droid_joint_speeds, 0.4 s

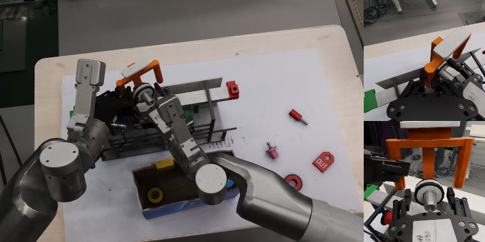R joints 39 32 -66 -105 53 11 -37, 539 17 243, 88 43 -17, 44 -90 1, 59. L joints -41 32 41 -114 -93 46 55, 533 64 295, 78 -34 -53, -31 -94 14, 14. Camera 175 -16 1030, 35 -5 -93, -13 -99 0

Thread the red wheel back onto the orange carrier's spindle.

[-0.08, 0.54, 0.11, -0.60, 0.29, 0.28, -0.02, 0.14, 0.00, 0.00, 0.00, 0.00, 0.00, 0.00, 0.00, 1.00]
